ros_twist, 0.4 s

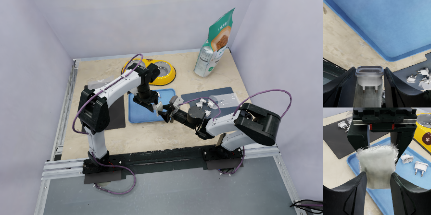R 213 -10 145, 59 80 -1, 80 -59 1, 34. L 248 27 122, -3 -4 -100, 82 -57 0, 38. Camera -190 12 889, 49 -3 -87, -10 -99 -2

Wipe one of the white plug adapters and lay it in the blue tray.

right_twist: {linear: {x: 0.000, y: 0.000, z: 0.000}, angular: {x: 0.00, y: 0.00, z: 0.00}}
right_gripper: {position: 0.000}
left_twist: {linear: {x: 0.005, y: -0.007, z: 0.095}, angular: {x: -0.20, y: -0.21, z: -0.01}}
left_gripper: {position: 0.000}
